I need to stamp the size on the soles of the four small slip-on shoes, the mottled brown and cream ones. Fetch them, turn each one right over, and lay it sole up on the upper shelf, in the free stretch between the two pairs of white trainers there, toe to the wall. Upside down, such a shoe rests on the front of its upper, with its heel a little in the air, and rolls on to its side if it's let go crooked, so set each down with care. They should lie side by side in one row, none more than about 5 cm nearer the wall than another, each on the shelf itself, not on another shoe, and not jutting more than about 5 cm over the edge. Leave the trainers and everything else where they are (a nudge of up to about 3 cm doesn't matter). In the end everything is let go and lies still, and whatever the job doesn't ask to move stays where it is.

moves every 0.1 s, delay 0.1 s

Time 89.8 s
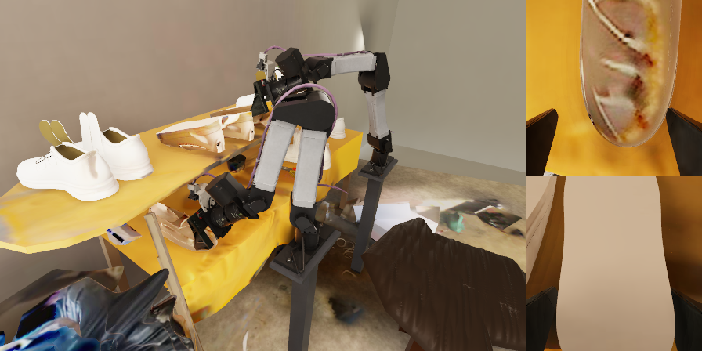C527 R493568499417540538543504590086 L455640420425558532541503591087

R528466488502500507500 L489501512506501506500
R526467490502500508500 L494502509505500504500
R523472494502501506500 L496505509504500502500
R519479496503501505500 L497505508503500501500
R517483495503500504500 L498506507503500501500
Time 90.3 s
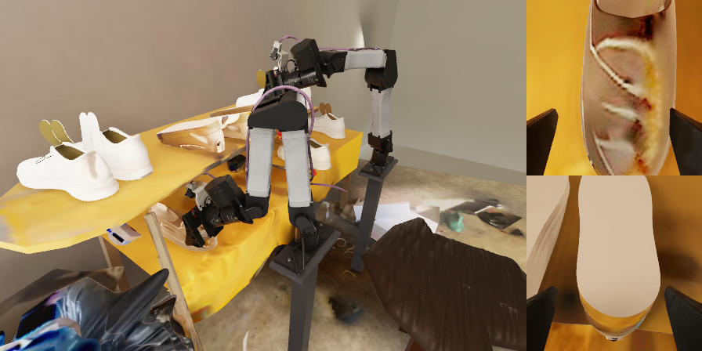C527 R501558495414532540543505590086 L448639423419546536542502591087

R515486497502500503500 L497504505
R512485497502500503500 L497504505502500501500
R511486498501500503500 L496502506502500501500
R511487497 L495502506502500501500
R511487497 L495502505502499501500
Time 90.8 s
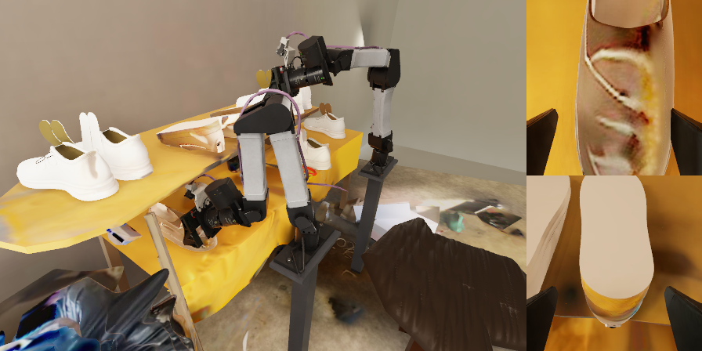C527 R505555494414529541544504590086 L446639425418542538542502591087

R509489497 L494502505502499501500
R507491498 L494502504502499501500
R506491498 L495502503
R506491498 L498502502
R506491498 L499502501
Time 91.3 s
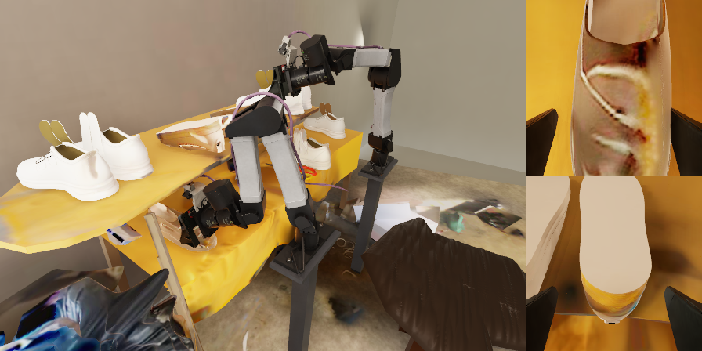C527 R505554494414529542544504590086 L444640426417540539543501590087

R506491498
R505492499 L500502500
R503494500 L500502500500499499460
R501498500 L501502500500499499460
L500502498499498500460
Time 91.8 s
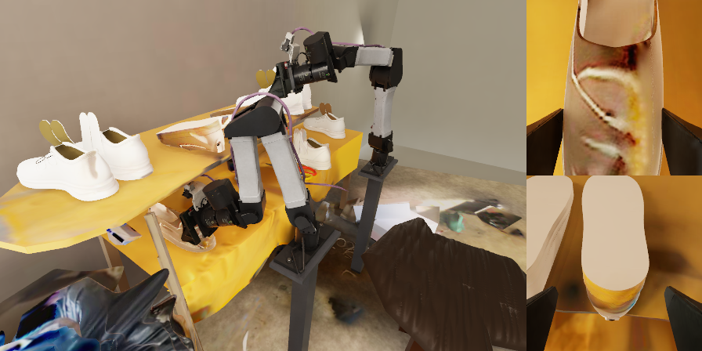C527 R507552493413528541544505590086 L443640427417539540544500590074

L500502498499498500460
L500502498500499499460
L501502498
L501501498
L501501498
L501501498
L500501498
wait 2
R503497501498497500500 L505496498
R507493503495494499500 L509492496
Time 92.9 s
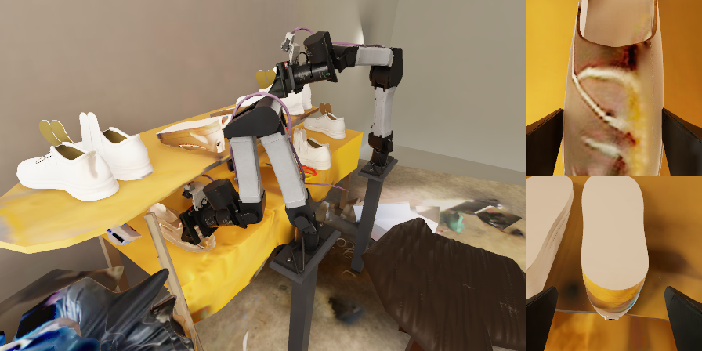C527 R507552493413528541543505590086 L443640427417539540543500590074

R514489506491490498500 L514493492499503501490
R518486507487487497500 L518493490500506503490
R522486511482484495500 L519493490500510504490
R524488511477482494500 L521493493500513505490
R527490507473478493500 L521492497500514506490
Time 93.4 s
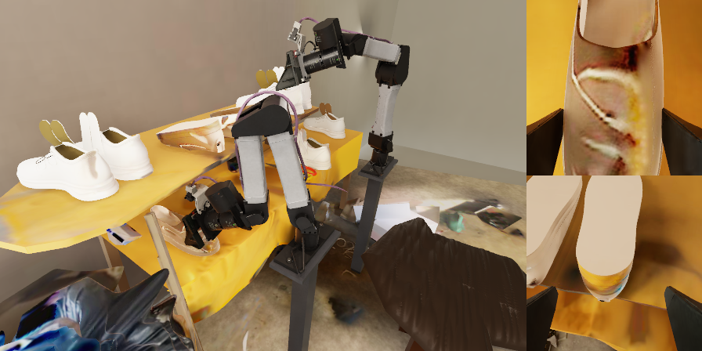C527 R516544499410536524531515594086 L448640422418541541544499590074

R529491502471476492500 L521491500500516507490
R530494497470474491500 L522489502501516507490
R529496492470473491500 L523486503501517508490
R530494489470472491500 L526480506501521511490
R533493487470472491500 L527475509501526514490
